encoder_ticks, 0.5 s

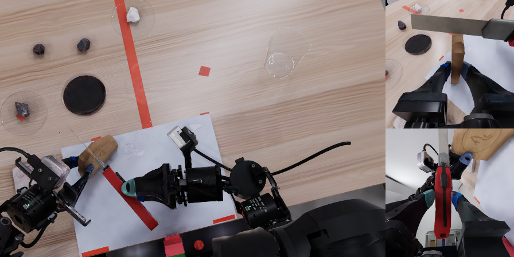R joints -9 2 -6 65 86 34 -72, 166 51 121, 17 98 -6, -3 -6 -100, 30. L joints 2 -41 38 66 -12 -27 -23, 242 118 59, 51 -71 -48, -81 -59 0, 16. Camera 43 -29 912, 24 -6 -97, -24 -97 0
1945,2073,1979,2786,3024,2438,1223,30,2074,1587,2476,2802,1909,1745,1781,16

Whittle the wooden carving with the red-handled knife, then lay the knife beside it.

1996,2059,1973,2685,3012,2500,1235,0,2075,1586,2476,2813,1903,1744,1813,0
